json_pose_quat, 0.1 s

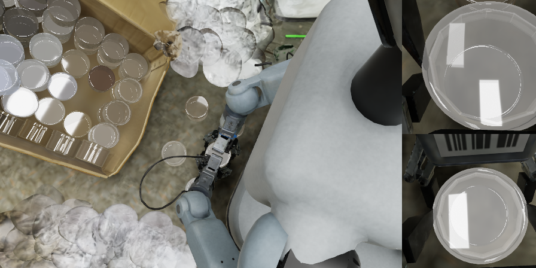R 147 15 56, 0 49 -87, 100 0 0, 92. L 147 6 20, 0 -71 -70, -100 0 0, 92. Camera 135 190 1085, 10 -21 -97, -91 -41 0
{"right": {"position": [0.147, 0.015, 0.056], "rotation": [0.179, -0.685, -0.683, -0.180], "gripper": 0.092}, "left": {"position": [0.147, 0.006, 0.020], "rotation": [0.272, 0.652, -0.653, 0.272], "gripper": 0.092}}

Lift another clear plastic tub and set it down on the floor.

{"right": {"position": [0.147, 0.016, 0.073], "rotation": [0.182, -0.683, -0.683, -0.182], "gripper": 0.082}, "left": {"rotation": [0.269, 0.653, -0.654, 0.272], "gripper": 0.079}}
